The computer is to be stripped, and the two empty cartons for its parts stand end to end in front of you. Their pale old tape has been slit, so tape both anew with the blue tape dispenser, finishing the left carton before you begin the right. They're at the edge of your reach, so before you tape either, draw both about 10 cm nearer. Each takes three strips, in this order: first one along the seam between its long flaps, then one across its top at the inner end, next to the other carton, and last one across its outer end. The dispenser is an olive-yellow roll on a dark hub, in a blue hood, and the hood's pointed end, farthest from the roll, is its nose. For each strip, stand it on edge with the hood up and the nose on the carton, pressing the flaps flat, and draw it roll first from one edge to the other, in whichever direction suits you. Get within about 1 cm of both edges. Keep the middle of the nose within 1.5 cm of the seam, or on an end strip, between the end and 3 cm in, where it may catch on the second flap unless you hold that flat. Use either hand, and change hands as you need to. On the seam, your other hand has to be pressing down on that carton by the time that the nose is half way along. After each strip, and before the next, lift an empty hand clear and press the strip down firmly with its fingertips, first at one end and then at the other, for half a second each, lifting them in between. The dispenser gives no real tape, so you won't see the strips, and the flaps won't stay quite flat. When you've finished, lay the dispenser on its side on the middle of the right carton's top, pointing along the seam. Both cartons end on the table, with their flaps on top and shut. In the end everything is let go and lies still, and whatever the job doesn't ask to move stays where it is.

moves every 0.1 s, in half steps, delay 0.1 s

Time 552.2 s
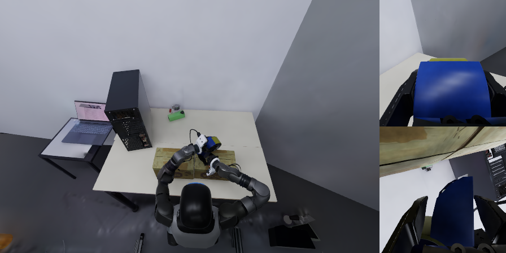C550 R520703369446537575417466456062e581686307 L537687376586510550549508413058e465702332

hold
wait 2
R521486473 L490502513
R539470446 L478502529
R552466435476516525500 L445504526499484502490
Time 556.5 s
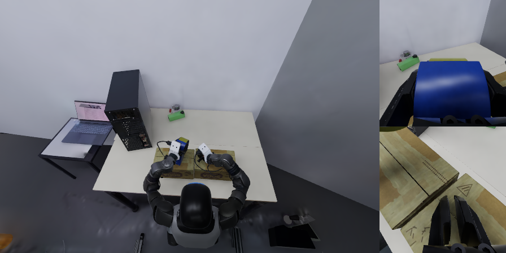C550 R515716368445564554571501571006e567697321 L491689379537513592592509462058e447709322

R611494489500522500500 L527506497500494500490
R603490486502520501500 L554510495500490500490
R603488486504520500500 L579512488500490500490
R604488489504520500500e551480433 L579510488501488503490
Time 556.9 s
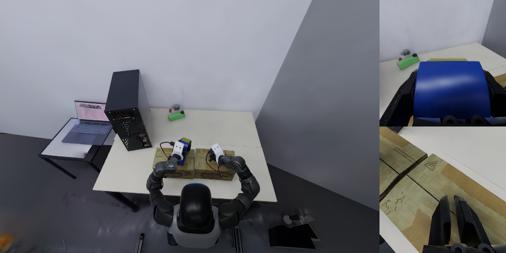C550 R539717365457566561582501557006e577695311 L499691378531513594594508468058e455710325

R606486493506520501500e545476431 L579512488501486503490
R609488497506520501500 L581512489501486503490
R607490496506520501500 L574514493502484504490
R610486498506522501500 L574512493503482502490
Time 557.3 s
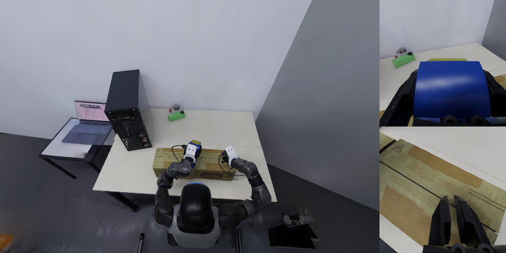C550 R558717363465566566589502545006e584692300 L514694376525515596596508474058e467711328

R585502501506516501500 L547506495503488502490
R555520505506508501500 L520498498503492502490
R525532505507500500500 L499492502505496503490
R512530507508500498500 L503492499
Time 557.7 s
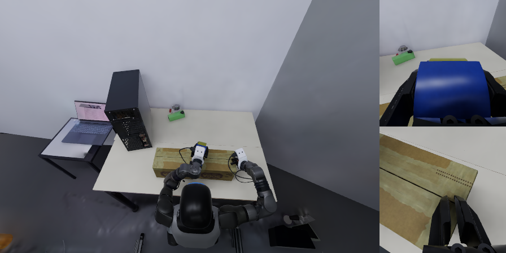C550 R566722362467565568591503541006e586692294 L517695376520515597597509478058e473712328

R508542491506500497500 L504492498
R505560473 L504490498
R504554470 L504492498e514506496
R502546473488500497500 L504494498e514506496
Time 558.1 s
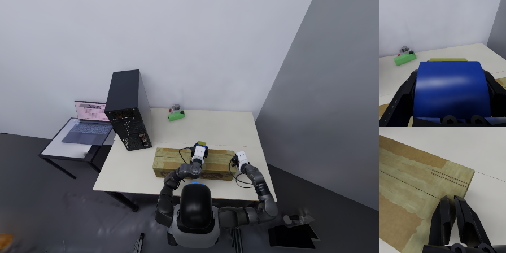C550 R567724363467555576591498541006e587694290 L517694376519513597597510479058e473712328

R505546475481500496500
R506548474480502498500
R506550474479502497500
R505548475480502498500
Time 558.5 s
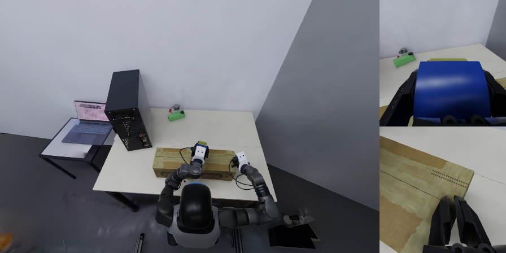C550 R567724363467555576591498541006e587694289 L518693376521513597597510478058e474712328

R505550473479502497500
R505550473479502497500
R505548473480500498500
R505550473478500498500
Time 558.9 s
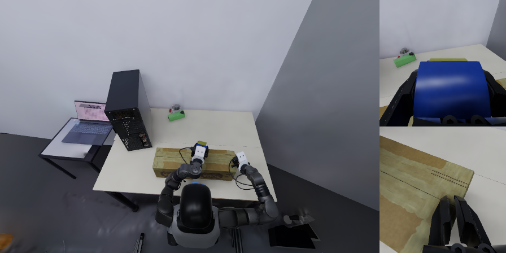C550 R567724363467555576591497541006e587694290 L518693376520513597597510479058e474712328

R506548474479500499500
R503518490480502498500
R500490507480502498500
R501466503479502499500
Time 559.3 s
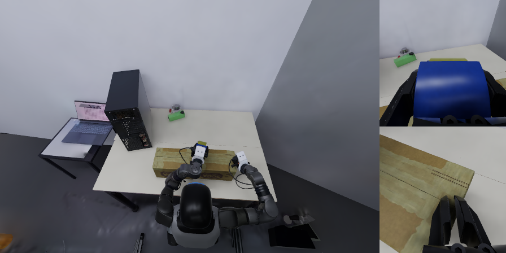C550 R566723363468561573591499542005e586693292 L518694376520513597597510479058e474712328

R505440499488502500500
R475460499494492494500
R438488507499480490500
R414510512501472487500 Le513508494
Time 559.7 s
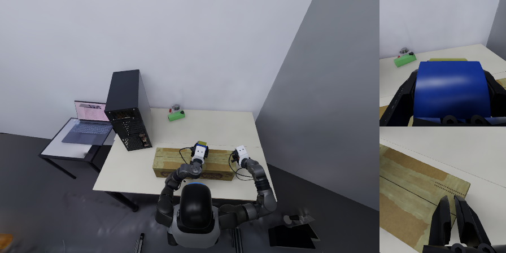C550 R561715365464562569588500547005e584690299 L518694376520513597597510479058e475712328

R412510516503470483500 Le516510493
R414508517506470482500 L492510502500492500490
R413508518506470482500 L485522505500486500490
R435526513503482488500 L485530503500482500490
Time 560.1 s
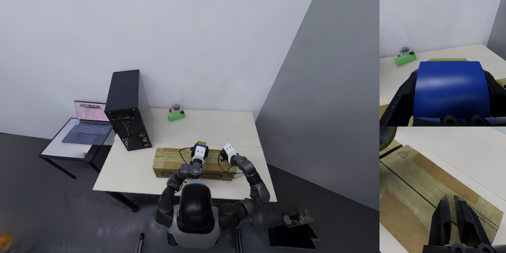C550 R545715369456563564577491563005e581693307 L516695376516513598598510483058e476714326

R455542509501494491500 L490530501502482501490
R482550503 L497522498502488501490e519526479
R492544502 L499514497e521524480
R501544494 L500510496
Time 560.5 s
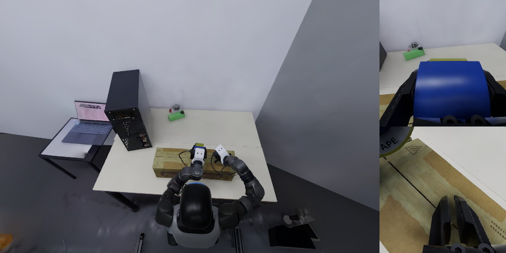C550 R540723369456565562576490564005e579697310 L515699377508513599599509491058e477718324

R503548483 L497512498
R505546480 L498512499
R505542480491498495500 L500512500
R507542481485500494500 L503512499
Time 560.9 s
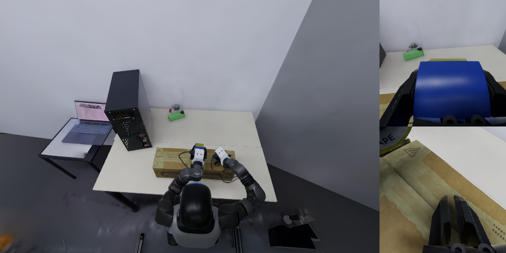C550 R540724370454558568576485563005e580699307 L514699376508512599599508491058e478719323

R507540481485500494500 L503514499
R507540481485500494500 L503512499
R507542481485500494500 L503512499
R507542481485500494500 L503512499
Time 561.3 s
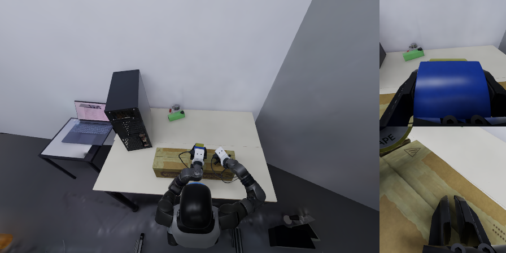C550 R540724370454558568576485563005e580700307 L514699376508511599599508491058e478719323

R507540481485500494500 L503512499
R507542481485500494500 L501512498
R507542481485500494500 L501512498
R507542481485500494500 L503508511499502502490
R507542481485500494500 L502502524502502501490
R507542481485500494500 L502500540505500503490
R507540481485500494500 L498492550509496501490
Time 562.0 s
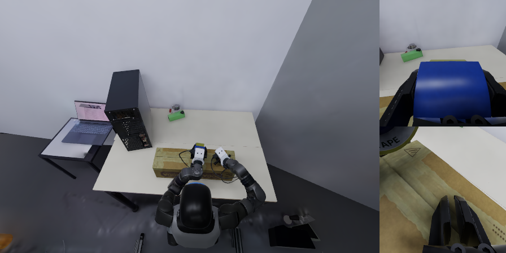C550 R540724370454557568576485563005e580700307 L515699380510510599599509490058e477719324

R507542481484500495500 L498494562509494501490
R507542481482500494500 L501500570507494500490
R507542481483500493500 L500504579504494500490
R508542479483500493500 L500504583503492499490
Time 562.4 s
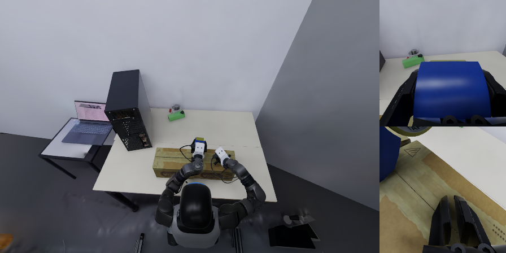C550 R540724370454557568576485564005e580700307 L515698391507505600599508493058e476715326

R507540481485500494500 L500506583502494501490
R507540481484500495500 L499510576
R507542481484500495500 L501508554
R507542481484500495500 L500512544
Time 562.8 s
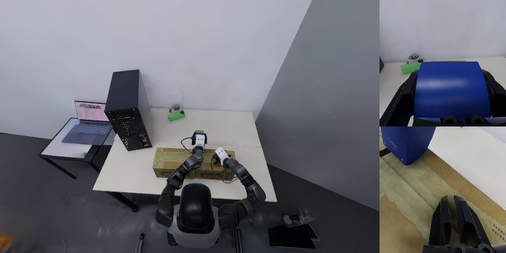C550 R540724370454557568576485564005e580700307 L516698405504503600600508495058e478709329

R508542479483500493500 L501508538499500502490
R508542479483500493500 L501502538
R508542479483500493500 L501502531
R507542481485500494500 L498502522
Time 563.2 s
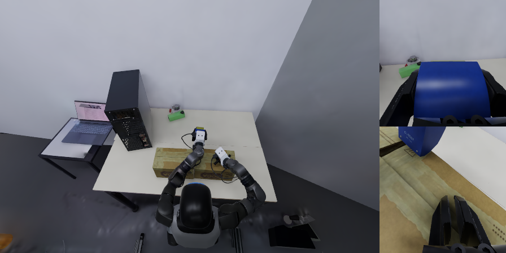C550 R540724370454557568576485564005e580700307 L516698410504504600599509495058e480705330

R507542481483500493500 L499502518
R507542481482500494500 L502500517502500501490
R508542479482500494500 L502498517
R507540481484500495500 L503496515
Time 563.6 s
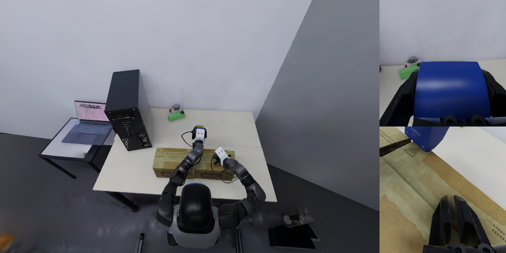C550 R540724370454557568576485564005e580699307 L516698413504503600600509496058e482702330

R507540481485500494500 L504496514
R507542481485500494500 L504494509
R508542479484500495500 L505492503
R508542479482500494500 L507492500
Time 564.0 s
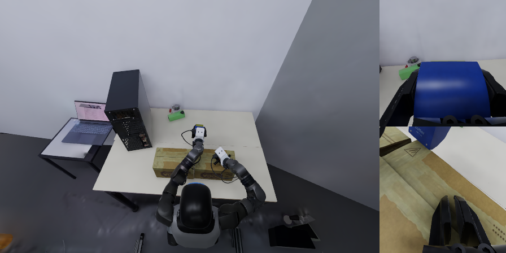C550 R540724370454557568576485564005e580700307 L515699415503504600599509496058e483700331

R507542481483500493500 L508492498
R508542479483500493500 L500500500500500500490
R507542481485500494500
R507542481484500495500
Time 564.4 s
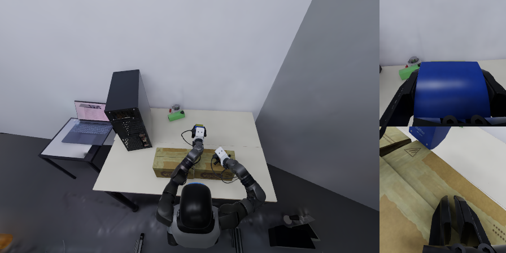C550 R540724370454557568576485564005e580700307 L515699415503504600599509496058e483700331

R508542479482500494500
R508542479482500494500
R508542479483500493500
R507542481483500493500
R508542482483500493500
R508542482483500493500
R507540481484500495500
R507540481484500495500
R507540481484500495500
R508542479484500495500
R502518492484500495500 L499472495
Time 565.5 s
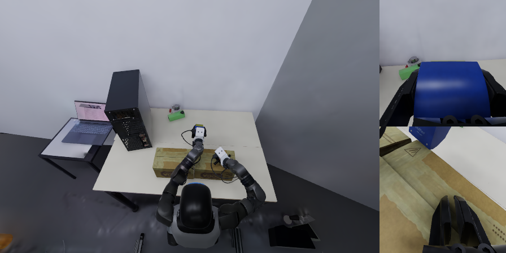C550 R540724370454558568575485564005e579698308 L515699415503504600599510496058e483700331

R498494503483500493500 L500444488
R501466503485500494500 L521460464490500497490
R502438501492502498500 L544480440484502495490
R535440495504510509540 L560506426476504493490
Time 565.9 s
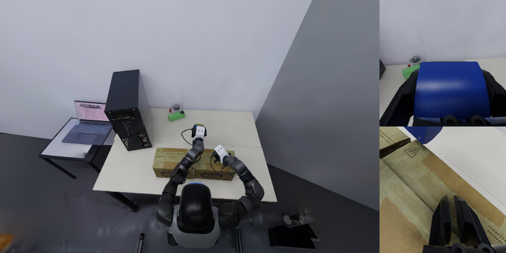C550 R540719371457564564575486565005e579696309 L517696410503511599599511496058e484699331

R569458489512518519540 L563516421473506495490
R588460489521526527540 L562520423473504495490
R573440494530524527540 L559522423473504495490
R568424496535528527534 L558524425471502494490
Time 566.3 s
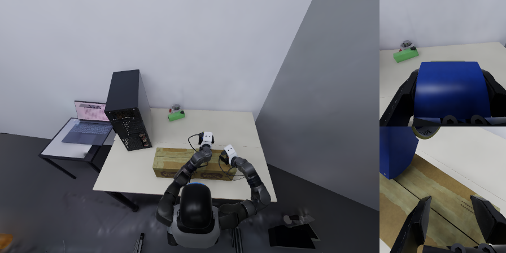C550 R554716368461556573585493552066e584694300 L529701396506528596599509492058e489701328

R570418495536532526518 L556522424471502494490
R569410494537534524505 L548530447477500496490
R569404494538536522500e509514454 L539536469483500497490
R541424497529524515500e503514476 L521534492491498499490
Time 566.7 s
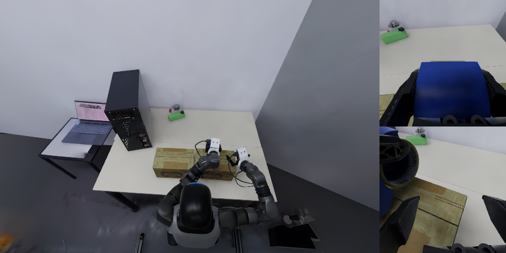C550 R567708366472539588595499530083e587695290 L537707385507542591599506489058e496702325

R517450498519510507500 L510528499
R501478498507502500500 L504514500
R498494499 L504508498
L504508498
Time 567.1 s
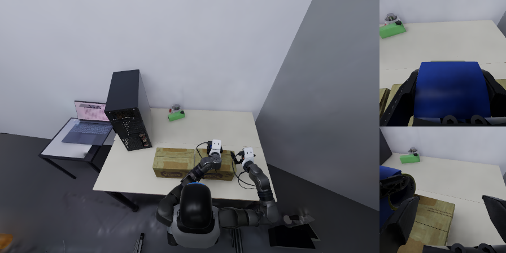C550 R569702366476531592597500525083e587696287 L538709385506543590599505491058e497702324

L504508498
L504508498
L504508498
L501508498
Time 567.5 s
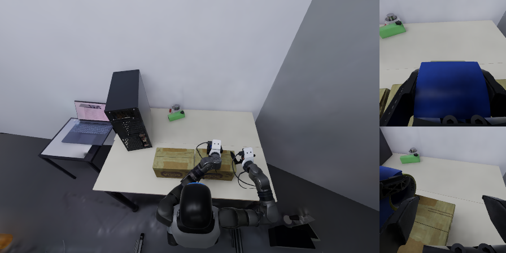C550 R568702366476531592597500526083e587696287 L538709385506543590599505491058e497703324

L500508500
L501508498498500499526
L501508498498500499526
L501506498498502499521
L500498500500500500505
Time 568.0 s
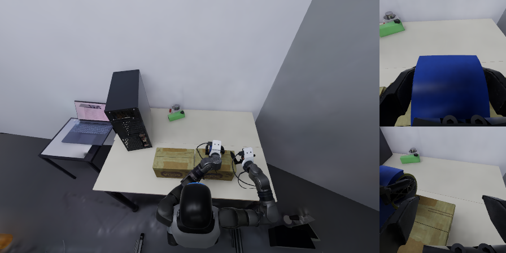C550 R568702366476531592597500526083e587696287 L539711385507543590599505490082e497703324

hold
hold
hold
L501460491513500498500
L498420483525500496500
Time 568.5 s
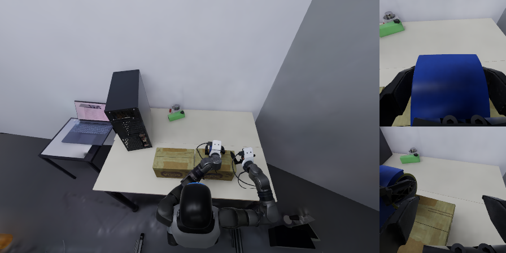C550 R568702366476531592597500526083e587696287 L538710385506543590599506490083e497703324

L498404471535502495500
L499412467535502495500
L456450484514526499460
L414480500494552503460
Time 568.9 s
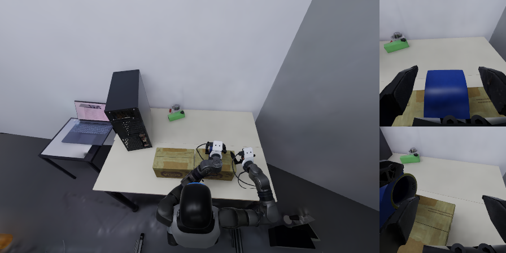C550 R568702366476531592597500526083e587696287 L533696382513527595599506485060e490704326

L400512508476570509460e385508546
L423526497472578512460e375484535
R473496503502506501500 L450560494467576517469
R446494505506512501500 L464586498462570522484
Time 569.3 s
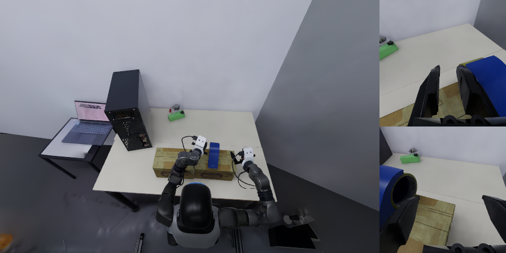C550 R567701367479529593597499522083e587697289 L518702383547545576583508445007e472701331

R423496505506514501500 L483608497459568527500
R421502504504516500500 L478608506462564529500
R421502504504516500500 L482590508475542518500
R422508503503516502500 L480572511490518508500
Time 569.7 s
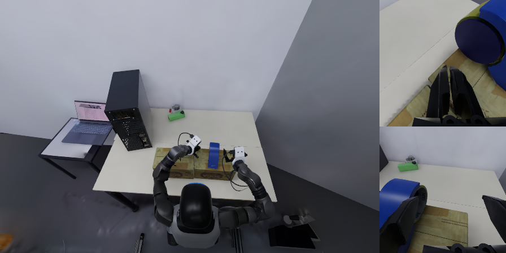C550 R553698369488523597599498513083e584700298 L514721382559566546559503420004e460696332

R422510503503518502500e463532575 L490550508
R424508504503518502500e450532582 L492534509
R424506504503518499500 L488542497
R427504506504518498500 L470568484
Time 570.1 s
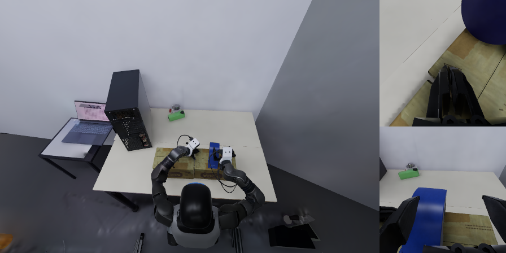C550 R540698369496520598600501504083e578704308 L514725383563562547557505418003e457699330

R452506502503512495500 L471564483495496504500
R478508501500508496500 L472558484488494509500
R500504500500504496500 L471558485481492512500
R495498501 L473556487480494511500
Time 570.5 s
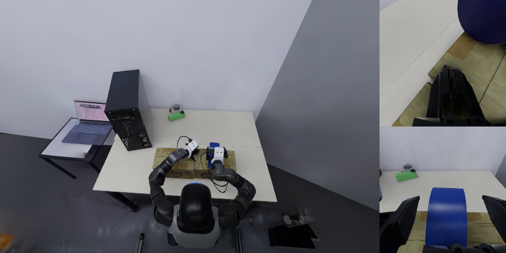C550 R535699370502519598600499498083e572705315 L514726383565555552557509418003e454702329

R495496501 L471558485480494511500
R495496501 L471558485478494510500
R495498501 L473558487480494511500
R496498500 L471558485479494513500
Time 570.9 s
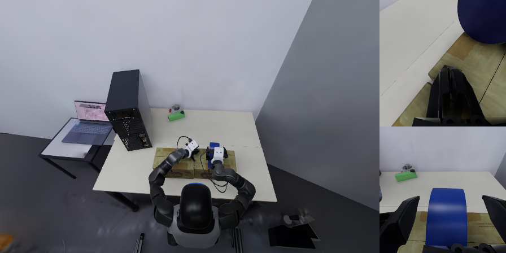C550 R534698370502519598600499498083e572705315 L514726383566555551557509418003e454702329

L471558485479494513500
L471558485480492511500
L473556487480492511500
L473556487480492511500
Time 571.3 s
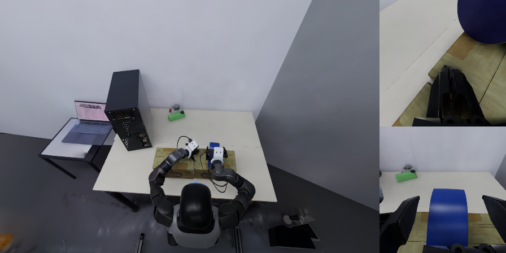C550 R534698370502518598600499498083e572705315 L514726383566555551557509418003e454702329

L471558485477494512500
L471558485478494510500
R500516512490504501500 L486524496480492511500
R500530523478508501500 L500492507480492511500
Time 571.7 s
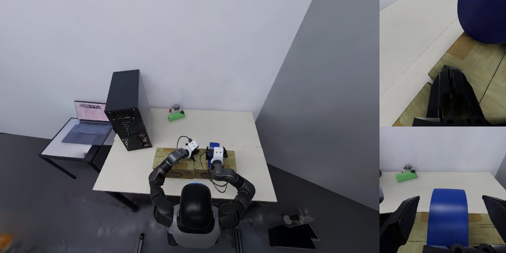C550 R533699371502520598600499498083e570705317 L514726383564559550557508418003e456700330

R504546533468512502500 L499464506481492509500
R507552532464514502500 L494440503486494504500
R508550535468510502500 L491444455496506495500
R508546537474504501500 L490466406501514491500
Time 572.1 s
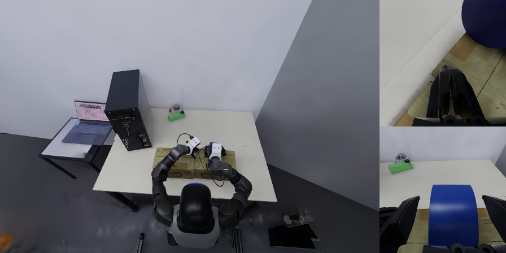C550 R533704375508536593600499492083e568704319 L513720381559567546558505419003e457697330

R508530530486502501500 L490482371504522489500
R506516522493500500500 L498474362507526488500
R504504516 L497488398508516491500
R506502517 L496508435506508494500
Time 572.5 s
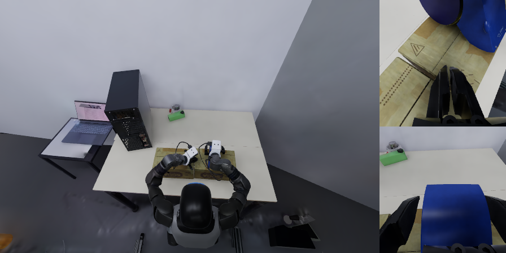C550 R534708379508542590600499492083e566703321 L511722359566564538547503412003e449703326

R505500512 L498522476503500495500e470516476
R503498506 L501526494503500495500e471506478
Re489510503 L496536495501498494500
Re489512503 L491546488
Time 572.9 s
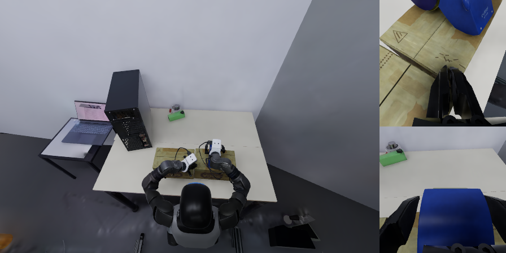C550 R534709381507542590600499492083e566703321 L511725356569560539547504412003e445706322

R503496502501502498460 L481542489
R508496502501504498460 L482536492495500509500
R502498501500502500461 L482536492490498513500
R500498500502500501473 L482538492488498512500
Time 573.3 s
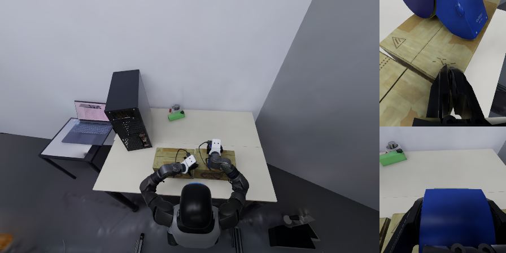C550 R534709381508542590600499492058e565704321 L512726356572555542547506412003e443709320

R500498500502500501473 L482536492487498511500
R500498500502500501473 L482536492487498511500
L482536492487498511500
L482536492487498511500
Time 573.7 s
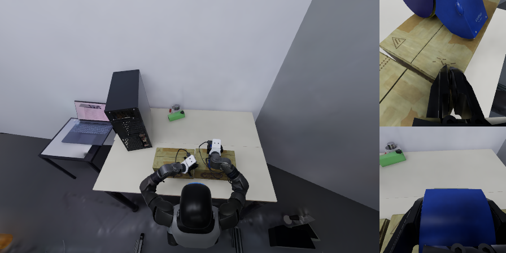C550 R535708381509542590600499491058e565704321 L512726356572555542547507412003e443708320

L482536492487498511500
L482536492487498511500
L482536492487498511500
L482536492487498511500
L482536492487496511500
L482536492488496509500
R500474500 L489514498488496509500
R500448500 L499490506487496511500
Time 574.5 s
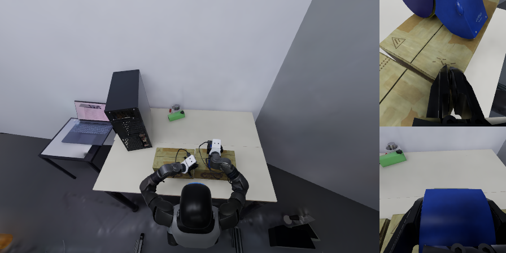C550 R535707381509541591600499491058e566704321 L512726356572556542546507412003e444707321

R535444484513498498490 L497462505488498509500
R578458467527498497490 L495436501491498504500
R601460455540496496490 L521442535505496503500
R592446454548494498490 L547468570517494507500e549452536
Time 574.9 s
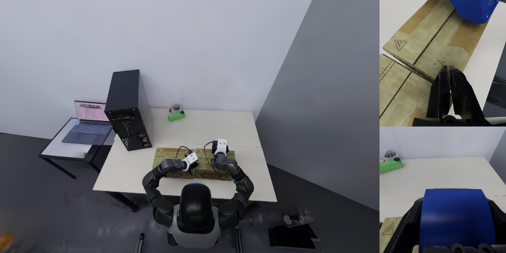C550 R546702377509532594600497491058e573704314 L512718357567563539545507411003e449701326

R594438455550494497490e556532396 L562494597524492514500e565460536
R595432456552494498490e541534392 L560502607528490516500
R575456459539498497490 L546520583518492508500
R556482461527500497490 L525534564510492503500
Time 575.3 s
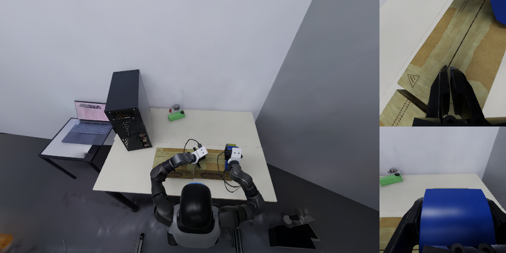C550 R563699370507510599600499493058e581710297 L525720371562563547544522413003e458696331

R521500475514498499490 L506538536505494499500
R511504490509500501490 L502534520504496498500
R502502497 L490538506503496495500
R502514497 L482550494
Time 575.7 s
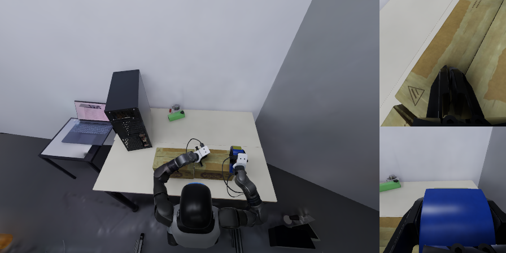C550 R565700367506504600600499494058e582713289 L526726375562560550546525415003e461699331

R502512497 L480546491
R501510498 L479542492493496508500
R501512498 L479540492487496511500
R503512499 L479540492487496511500
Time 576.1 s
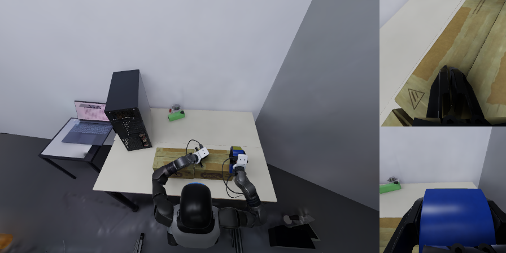C550 R565700366506502600600500494058e582714288 L527726375565554554547527416003e459702330

R503512499 L479540492485496510500
R503512499 L479540492487496511500
R503512499 L479540492487496511500
R502510501 L478540494487496511500
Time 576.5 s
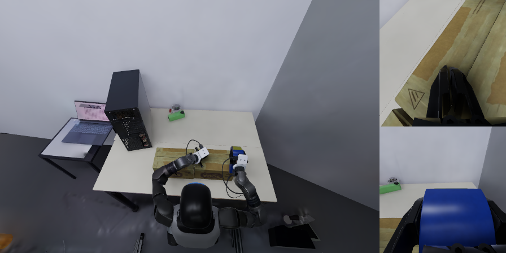C550 R565700366506501600600500494058e582714288 L527726375565554554547528416003e459702330

R502510501 L479540492485496510500
R502512501 L479540492485496510500
R500510500 L479540492485496510500
R500510500 L481540493487496511500
R502506513498500499490 L478540494487496511500
R503500527501498498490 L478540494487496511500
R504494544505498499490 L479540492485496510500
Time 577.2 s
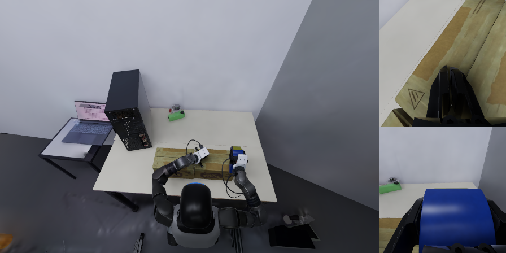C550 R565700368505501600600499495058e581714290 L527726375565554554547528416003e459702330

R506488552507500500490 L479540492485496510500
R506492564509502501490 L479540492485496510500
R507496571507500500490 L479540492487496511500
R507500578507500500490 L479540492487496511500
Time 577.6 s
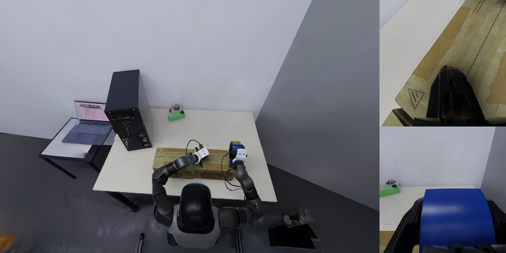C550 R566699379505498600600499495058e579714297 L527726375565554554547528416003e459702330

R508506581 L478540494487496511500
R508508581504502500490 L479540492485496510500
R505514575 L479540492485496510500
R503512555 L479540492485496510500
